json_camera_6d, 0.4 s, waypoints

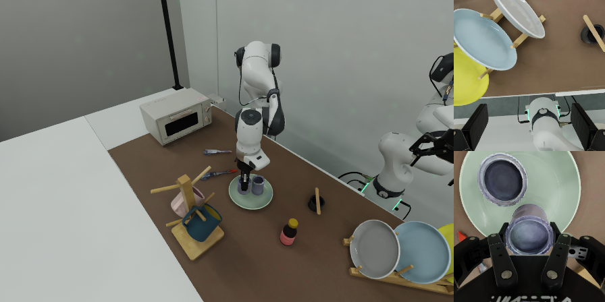R 77 143 897, 0 75 66, -11 66 -74, 59. L 579 67 585, 0 75 67, -59 -54 60, 87. Camera 787, 0 -75 -66
{"right": {"position": [0.077, 0.143, 0.897], "rotation": [0.994, 0.075, -0.085, -0.113, 0.659, -0.743], "gripper": 0.059}, "left": {"position": [0.579, 0.067, 0.585], "rotation": [-0.804, 0.395, -0.445, -0.595, -0.538, 0.598], "gripper": 0.087}}

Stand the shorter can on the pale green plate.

{"right": {"position": [0.076, 0.143, 0.898], "rotation": [0.994, 0.075, -0.084, -0.112, 0.657, -0.745], "gripper": 0.019}, "left": {"position": [0.579, 0.067, 0.585], "rotation": [-0.804, 0.395, -0.444, -0.595, -0.538, 0.598], "gripper": 0.087}}
